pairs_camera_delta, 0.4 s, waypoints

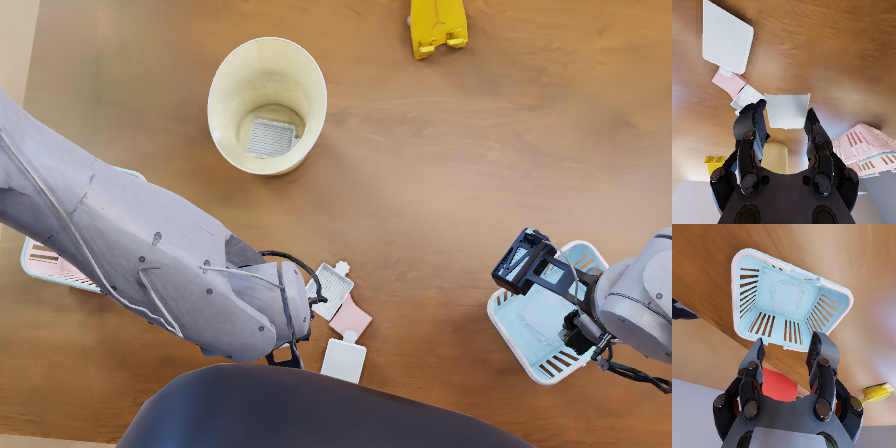R 289 107 925, 0 19 98, 61 -78 15, 61. L -81 120 975, 1 18 98, -98 21 -3, 50. Camera 1055, 0 -18 -98

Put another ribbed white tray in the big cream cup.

R: position x=+0 y=+0 z=+0 grip=+1 | L: position x=-2 y=-90 z=-37 rotation rx=-0.1 ry=-4.3 rz=-23.9 grip=-19
